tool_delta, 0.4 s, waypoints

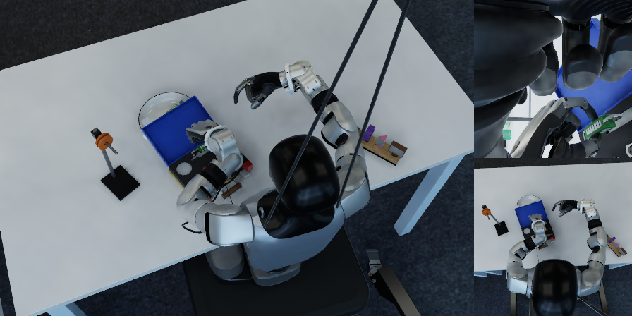R 24 1090 803, -58 -15 -80, -80 27 53, 43, tips -38 67 132, -37 123 131, -32 75 77, -47 78 73, -57 80 60. L -75 1222 772, 17 98 9, -57 2 82, 15, tips 14 81 129, 12 110 128, 14 82 77, 29 84 75, 42 84 66. Camera 1305, 0 86 51, 100 0 0

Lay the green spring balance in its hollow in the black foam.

R500500500500500500502t500500500i500499500 L502511514491519489485t500500500i500500500l500500500
